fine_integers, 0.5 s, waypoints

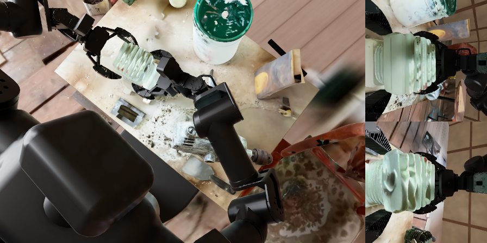R 295 198 169, -17 88 -45, 98 19 0, 105. L 292 226 167, 17 -86 -48, -98 -19 0, 105. Camera 160 -88 1017, 10 8 -99, 62 -78 0
29516,19826,16877,-13628,-16575,-8492,10520,29197,22645,16690,17414,-14428,10295,10509

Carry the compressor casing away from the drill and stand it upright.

30289,14859,19808,-13607,-16563,-8472,10520,28202,27398,19889,17394,-14426,10282,10520
